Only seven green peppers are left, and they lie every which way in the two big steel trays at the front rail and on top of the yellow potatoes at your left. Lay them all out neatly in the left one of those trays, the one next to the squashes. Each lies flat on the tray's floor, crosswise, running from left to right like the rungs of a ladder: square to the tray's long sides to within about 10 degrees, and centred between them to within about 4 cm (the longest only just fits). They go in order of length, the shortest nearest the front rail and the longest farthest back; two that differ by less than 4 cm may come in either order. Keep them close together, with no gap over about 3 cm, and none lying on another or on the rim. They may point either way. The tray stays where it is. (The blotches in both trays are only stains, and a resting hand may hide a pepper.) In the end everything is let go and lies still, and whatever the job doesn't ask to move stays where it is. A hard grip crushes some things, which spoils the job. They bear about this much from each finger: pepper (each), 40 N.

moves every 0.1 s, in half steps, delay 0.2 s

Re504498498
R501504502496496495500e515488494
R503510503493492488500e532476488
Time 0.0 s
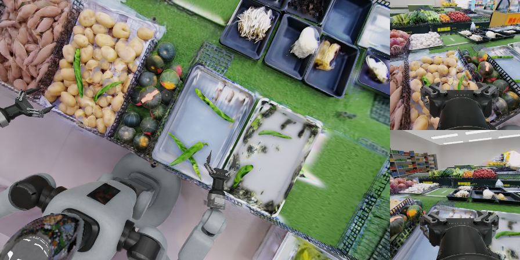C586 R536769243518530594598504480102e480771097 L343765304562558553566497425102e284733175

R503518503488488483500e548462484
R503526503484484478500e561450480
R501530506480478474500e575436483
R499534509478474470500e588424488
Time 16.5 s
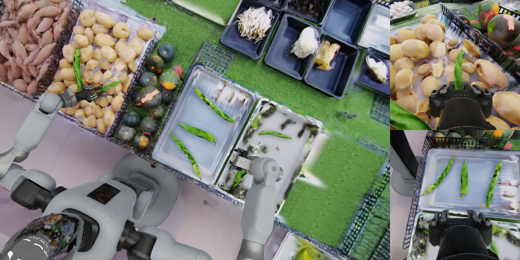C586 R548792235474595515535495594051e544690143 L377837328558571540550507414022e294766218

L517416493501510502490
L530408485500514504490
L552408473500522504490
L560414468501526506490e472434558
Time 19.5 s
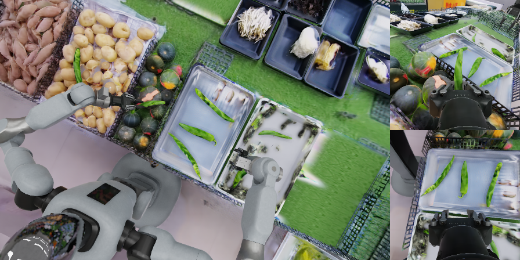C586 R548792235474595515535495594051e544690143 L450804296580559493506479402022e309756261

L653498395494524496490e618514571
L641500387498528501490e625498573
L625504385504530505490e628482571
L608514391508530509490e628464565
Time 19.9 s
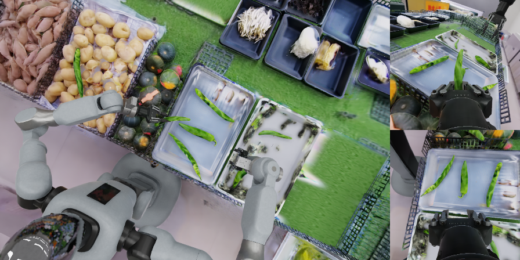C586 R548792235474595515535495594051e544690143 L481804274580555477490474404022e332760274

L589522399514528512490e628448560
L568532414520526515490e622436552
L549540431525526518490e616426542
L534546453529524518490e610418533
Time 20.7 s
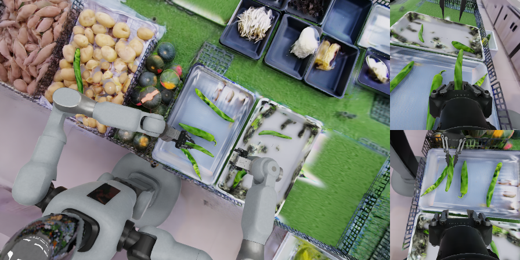C586 R548792235474595515535495594051e544690143 L505816246556578471459496409022e377736291

L497530534527508512490e555436496
L499522538524506509490e543448494
L498514531518504507490e533462495
L498508520511502504490e518476497
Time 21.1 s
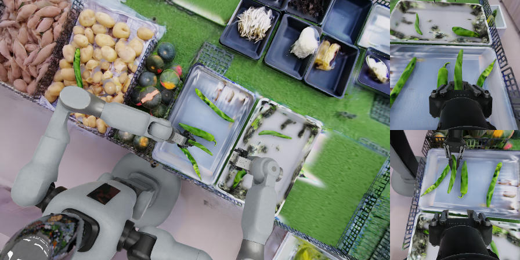C586 R548792235474595515535495594051e544690143 L505823252548586484454510412021e388723292

L502502510e508490499
L502502504
hold
hold
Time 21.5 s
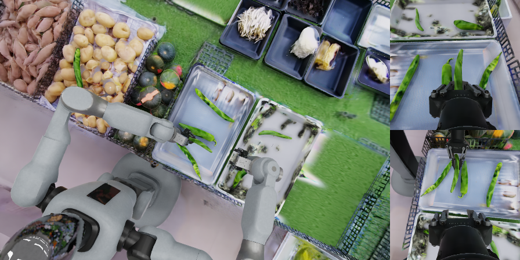C586 R548792235474595515535495594051e544690143 L505824254547588488453513413021e392722290

hold
L506552504e512532493
L508650503500498500490e528592475
L495684498e530610468
L488610498e515562480
L502524510
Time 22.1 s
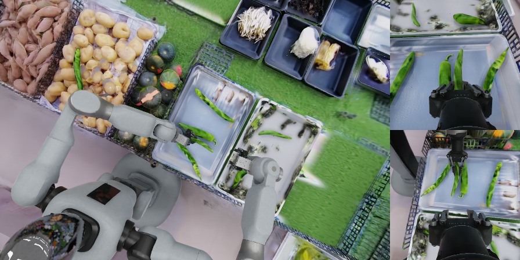C586 R548792235474595515535495594051e544690143 L505846253546588487453512413021e395729288

L502502510
L501502508
L501502508
L499502509
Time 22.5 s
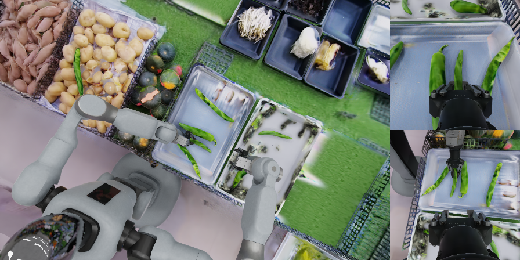C586 R548792235474595515535495594051e544690143 L505849253547588487453512412021e396735286

L499502507
L499502507
L499502507
L501500506500500500514
L501500506500500500513
L499498507502500499511
L499496498
L498466496
L498438496e499448513
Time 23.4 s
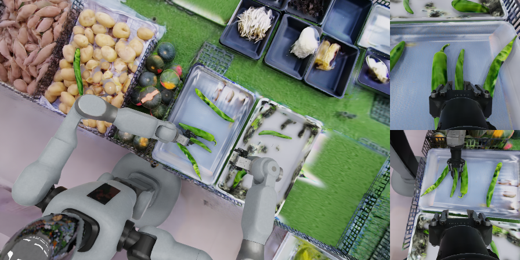C586 R548792235474595515535495594051e544690143 L505849254547587488454513412033e396733287

L488408503e483422522
L468400512
L446406521
L441408521
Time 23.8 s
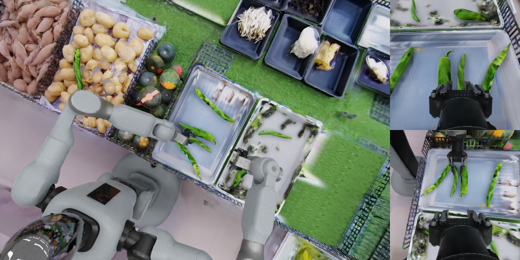C586 R548792235474595515535495594051e544690143 L502834258547588489454514412033e391722290

L435412521e441398514
L432414525e441386506
L426420530
L422426531
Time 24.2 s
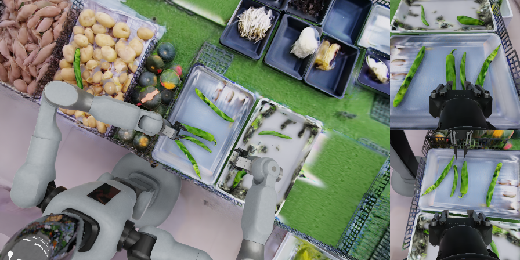C586 R548792235474595515535495594051e544690143 L490816265548587489454514412033e378705294

L426426530e426412486
L426426532e430408478
L432436529
L439446526
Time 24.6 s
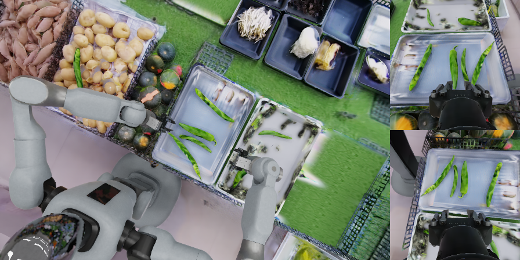C586 R548792235474595515535495594051e544690143 L475800273547587488454514412033e363689292

L466470508e470466485
L490490498e499480492
L497502488
L499500492
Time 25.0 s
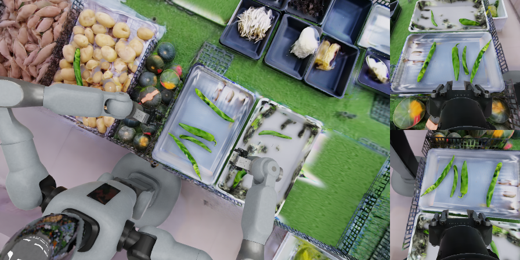C586 R548792235474595515535495594051e544690143 L468794277547587489454514412033e354681289

L501500491
L501500493
L499500494
L500500496
hold
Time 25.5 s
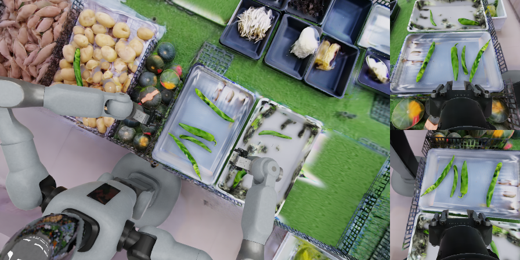C586 R548792235474595515535495594051e544690143 L468794276547587488453513412033e355680289

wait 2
L501500506499496498500e497502499
L503498523499490492500e483508501
L502498551498480486500e460518502
L495498580497466477500e439528500
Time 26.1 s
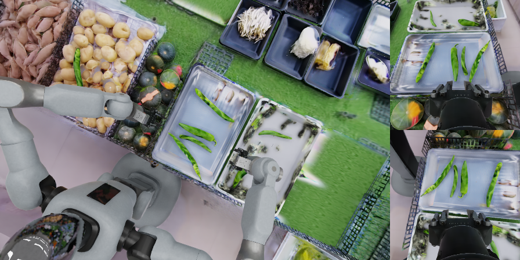C586 R548792235474595515535495594051e544690143 L468793277550586489456514411033e352681289

L485500607496456471500e422534496
L466502630497446468500e409542491
L440506650497436468500e402548484
L405510665497426468500e393552474
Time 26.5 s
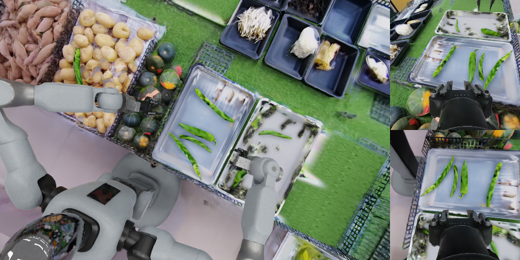C586 R548792235474595515535495594051e544690143 L467792299567574505488518402033e338687288

L365520673498418470500e390554462
L324534667499412472500e393554453
L281548648497408477500e395554443
L246562618496406485500e400552434
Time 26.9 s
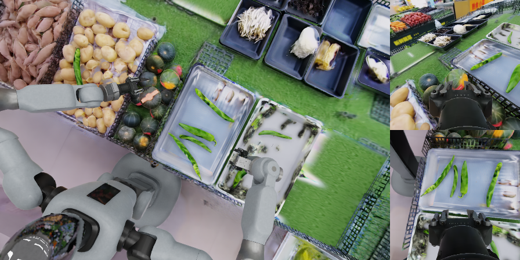C586 R548792235474595515535495594051e544690143 L441794335568557546547514413033e317697281

L226570583495408489500e411548429
L225578540492412492500e421542427
L234580503490418498500e432538429
L264570473491428499500e446530434
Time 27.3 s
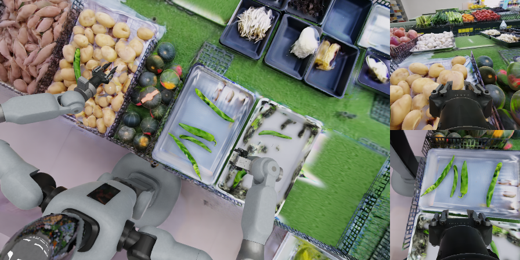C586 R548792235474595515535495594051e544690143 L386806354530554579592505462033e299707268

L305560455492442501500e458522444
L356546453493458503500e470516456
L415526469496474502500e482510473
L468510486498490501500e493504490
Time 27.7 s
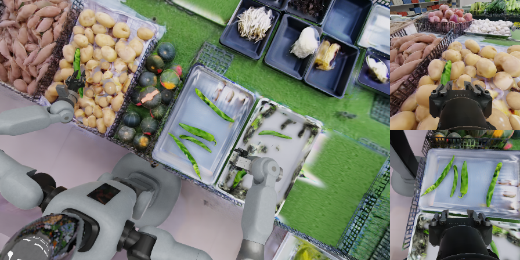C586 R548792235474595515535495594051e544690143 L346818347494558581600505503033e290712257

L492502497
hold
L497502497
L497502497
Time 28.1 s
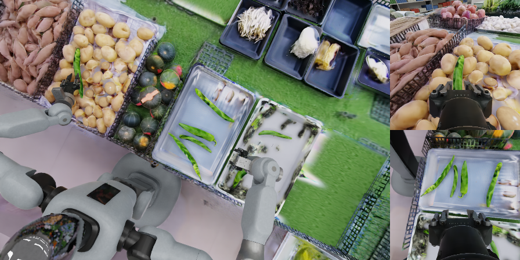C586 R548792235474595515535495594051e544690143 L342819346491559580600505508033e289712255

L497502497
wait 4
L499504503500500500519
L500508504500500500519
L500510504500500500514
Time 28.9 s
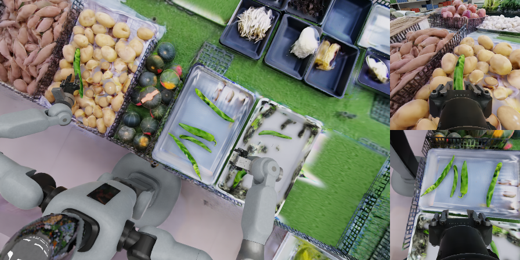C586 R548792235474595515535495594051e544690143 L341820345490559580600505508038e289712255

L497510503
L497510503
L498510505
L500510504
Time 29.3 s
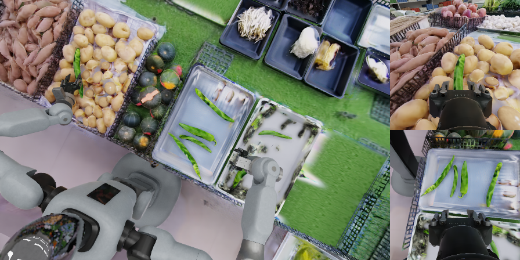C586 R548792235474595515535495594051e544690143 L341821346490559580600505508052e290712257

L498510505
L498510505
L498510505
L500510504
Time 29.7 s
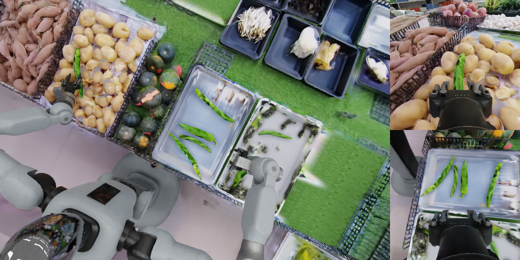C586 R548792235474595515535495594051e544690143 L341823347490559580600505508052e292711259

L500510504499500498500
L500510504
L498508505
L501508506
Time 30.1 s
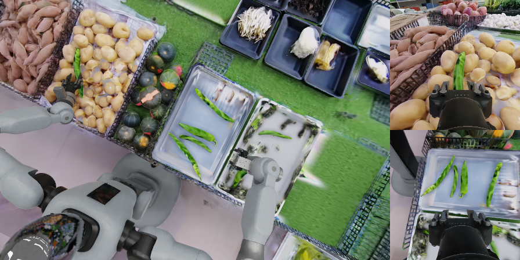C586 R548792235474595515535495594051e544690143 L341825348491560580600504508052e293711261

L499508507
L501508506
L501508506
L501508506
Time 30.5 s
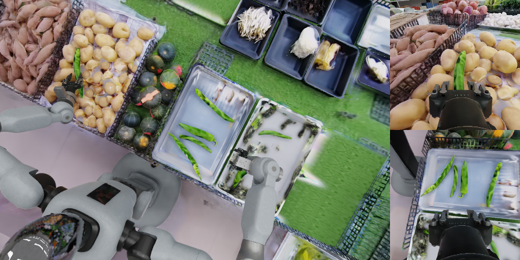C586 R548792235474595515535495594051e544690143 L340827348491560580600505508052e294711263

L499510507
L496512506
L494514502
L492514501
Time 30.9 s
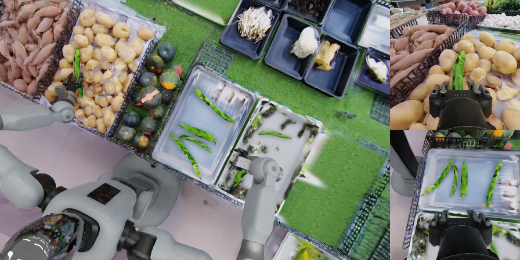C586 R548792235474595515535495594051e544690143 L342827350492559580600504507052e296711265

L500500500500500500500
L500500500
hold
hold
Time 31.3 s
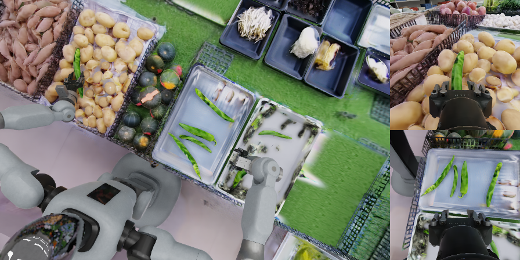C586 R548792235474595515535495594051e544690143 L342828350492559581600504507052e297711266

L500504500500500500460
L498504501500500500460
L501502502500500500460
L505500502500502500473
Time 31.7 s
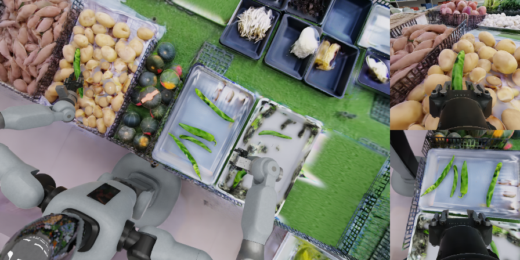C586 R548792235474595515535495594051e544690143 L341828350491559580600504508028e297711266

L505500502500502500474
L505500502500502500474
L503470501498500501475
L503438501499498503490
L518412492500506500490
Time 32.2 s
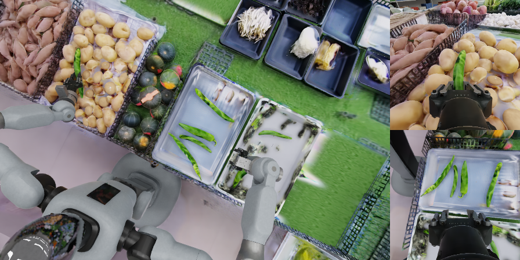C586 R548792235474595515535495594051e544690143 L342827350492560580600505507027e294712262

L536406482497516499490e425544376
L553406477496522495490
L567404478498528494490
L573410473498530496490
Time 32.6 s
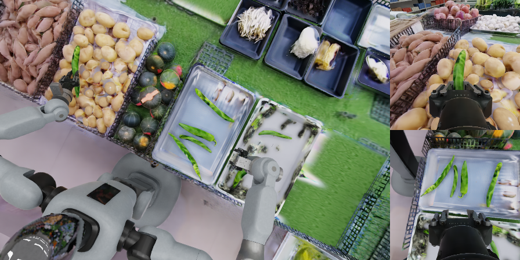C586 R548792235474595515535495594051e544690143 L348810348499562579600506496027e284717245

L574414470499530498490
L576416469497530499490
L574420470497530499490
L577420471497530499490
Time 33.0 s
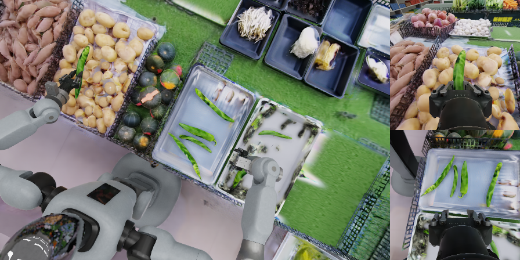C586 R548792235474595515535495594051e544690143 L363794341517564575596505473027e279723232

L576424469497530499490
L569432473499526498490e501484513
L560442477500522500490e503478518
L531470487498512501490
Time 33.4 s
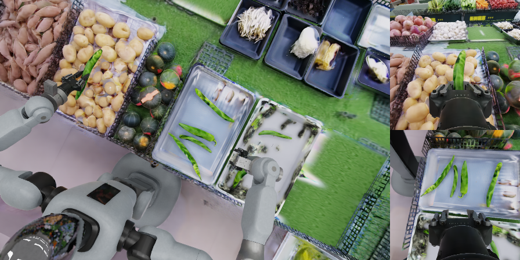C586 R548792235474595515535495594051e544690143 L378779335533566568588503453027e279724231

L508488499
L494500502
L495500504
L495500504
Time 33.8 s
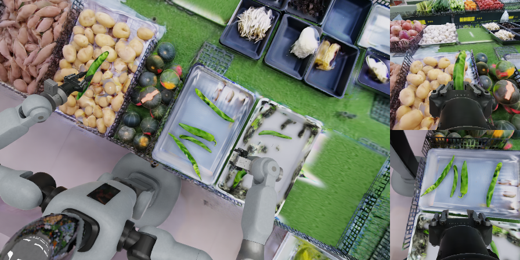C586 R548792235474595515535495594051e544690143 L383775333537566565585503448027e279722233

L497500503
L498498501
hold
hold
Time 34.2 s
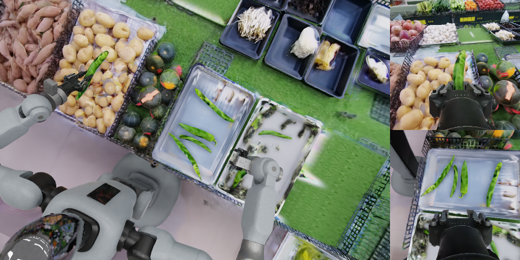C586 R548792235474595515535495594051e544690143 L382775333536566565586503449027e280721234

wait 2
L503500503501502502490e502498504
L513500510502506504490e505490517
L528502519502512506490e509480537
L544504527505516507490e518472558
L561506535507520510490e528466575
L580510535506526513490e541462591
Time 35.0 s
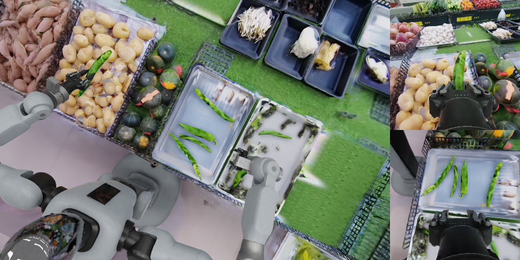C586 R548792235474595515535495594051e544690143 L388775337539566564582507443027e282718241

L598512536506532513490e554462601
L617516530505536511490e569464605
L633524521506538513490e587466611
L653532506506542513490e603472613
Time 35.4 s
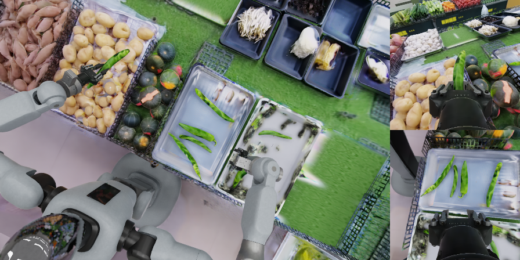C586 R548792235474595515535495594051e544690143 L408777343547567557565516426027e293711260

L669542488503544512490e618482608
L678546469502546510490e632492600
L686550446499548509490e642502587
L687556424499548509490e650512575
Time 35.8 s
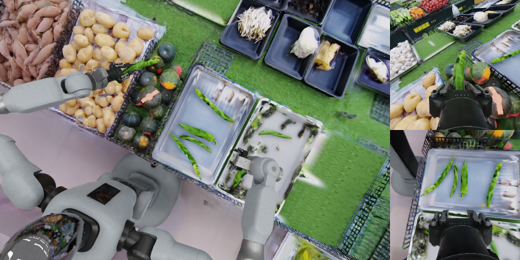C586 R548792235474595515535495594051e544690143 L443784340558570542537523410027e316707281

L684558406499548507490e654522560
L674560388496548506490e653528543
L662556376496544506490e649534527
L648552367495542504490e641536514
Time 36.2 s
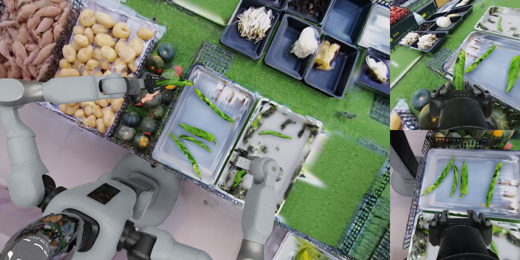C586 R548792235474595515535495594051e544690143 L481796319565574518501523403026e346710293

L629546364494538502490e627536502
L607540374494532502490e612536491
L589532383494528502490e595532488
L570524400496524502490e576526485
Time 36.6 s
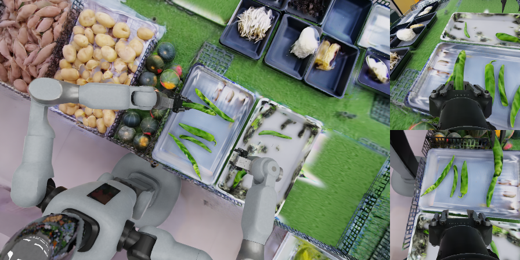C586 R548792235474595515535495594051e544690143 L507805292565576498474520405026e371717295

L548516429498516501490e555518487
L528510458497510499490e531512491
L511506484e512506497
L502504499
